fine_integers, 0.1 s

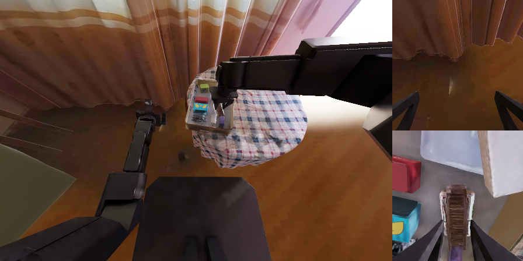R 566 -81 33, 0 0 -100, 10 -99 0, 34. L 616 265 -82, 86 8 -51, 1 -99 -14, 99. Base. Camera 219 28 418, 50 0 -87, 0 -100 0
56563,-8134,3294,31361,1592,49,3386,61627,26520,-8182,-26203,845,-14858,9930,0,0,0

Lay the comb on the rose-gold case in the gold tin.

56559,-8145,3293,31358,1566,43,3995,61611,26526,-8210,-26215,843,-14836,9929,0,0,4
